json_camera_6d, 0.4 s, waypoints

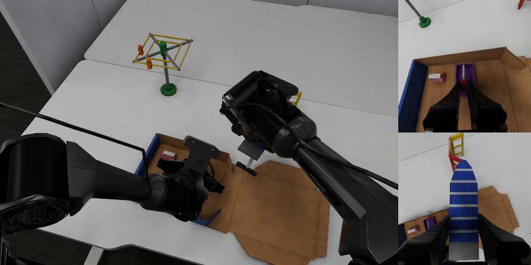R 131 8 598, 25 26 93, 80 48 -35, 46. L -18 89 725, 1 -14 99, 91 40 5, 12. Camera 689, 0 -59 -81
{"right": {"position": [0.131, 0.008, 0.598], "rotation": [0.542, -0.836, 0.087, 0.801, 0.482, -0.354], "gripper": 0.046}, "left": {"position": [-0.018, 0.089, 0.725], "rotation": [0.407, -0.904, -0.132, 0.914, 0.404, 0.046], "gripper": 0.012}}

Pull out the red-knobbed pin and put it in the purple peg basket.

{"right": {"position": [0.131, 0.006, 0.596], "rotation": [0.543, -0.836, 0.075, 0.798, 0.487, -0.355], "gripper": 0.034}, "left": {"position": [-0.014, 0.091, 0.725], "rotation": [0.413, -0.900, -0.138, 0.910, 0.412, 0.036], "gripper": 0.000}}
